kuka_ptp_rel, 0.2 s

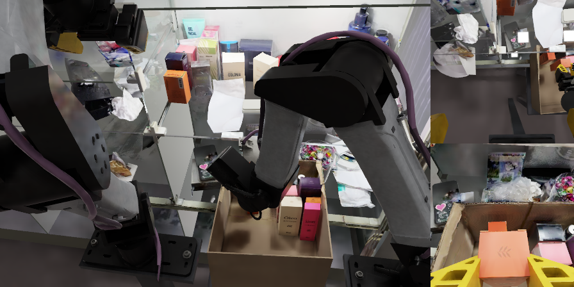R joints 64 126 41 28 45 45, 262 45 -65, 81 4 -59, 7 -100 4, 31. L joints 22 64 90 -90 9 18, 197 278 305, 47 1 -88, 2 -100 0, 94. Camera -243 5 552, 68 18 -71, 16 -98 -8

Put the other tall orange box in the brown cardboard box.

R: PTP_REL {A1 -0.31, A2 5.68, A3 0.83, A4 4.63, A5 -0.09, A6 -0.38}
R: GRIP(23.8)
